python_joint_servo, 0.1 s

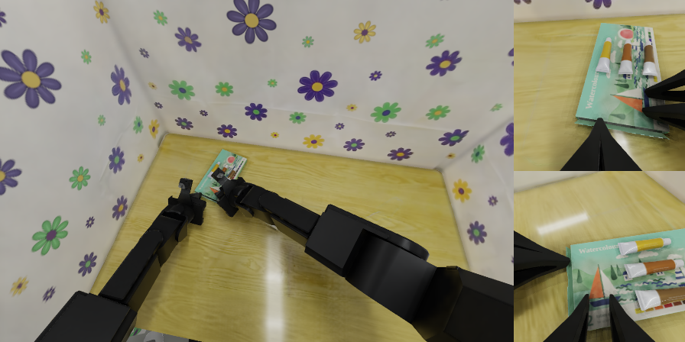R joints -24 -2 59 -48 -19 7 12, 523 138 29, 45 64 -62, 82 -57 -1, 20. L joints -3 -16 -17 72 14 -4 -9, 513 202 27, 79 -23 -56, -27 -96 0, 0. Torso joints 0. Base. Camera 214 28 678, 51 -1 -86, 0 -100 1
right.servo_j([-0.418, -0.035, 1.038, -0.843, -0.329, 0.117, 0.217])
right.gripper.move(0.020)
left.servo_j([-0.047, -0.282, -0.292, 1.254, 0.246, -0.075, -0.166])
left.gripper.move(0.000)
torso.move(0.000)
base.move(0.000, 0.000, 0.000)

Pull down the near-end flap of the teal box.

right.servo_j([-0.418, -0.035, 1.040, -0.847, -0.329, 0.113, 0.249])
left.servo_j([-0.061, -0.284, -0.292, 1.255, 0.246, -0.076, -0.166])
base.move(0.000, 0.000, -0.001)
